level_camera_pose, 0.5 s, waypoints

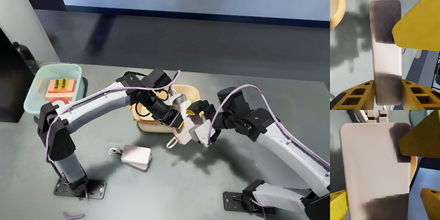R 127 633 385, -66 68 32, -49 -71 50, 92. L 62 627 365, 69 66 -30, 46 -72 -52, 31. Camera 863, 2 82 57, 100 -3 0
R532658346434568532451429550092 L515657341569566470546428448031

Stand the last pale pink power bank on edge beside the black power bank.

R537653343435570530450431552092 L515656343568567472549429449000
